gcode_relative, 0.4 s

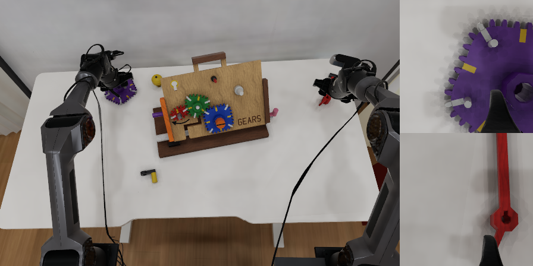R 513 -389 82, 38 -15 -91, -39 -92 -1, 42. L 584 355 44, 30 8 -95, 25 -97 -1, 43. Camera 14 -10 873, 41 6 -91, 2 -100 -6

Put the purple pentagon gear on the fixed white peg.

T1 G91 G1 X0.0 Y0.0 Z0.0 A0.0 B0.0 C0.0 S41.8
T2 G91 G1 X3.3 Y1.0 Z-10.9 A0.0 B0.0 C0.0 S43.7
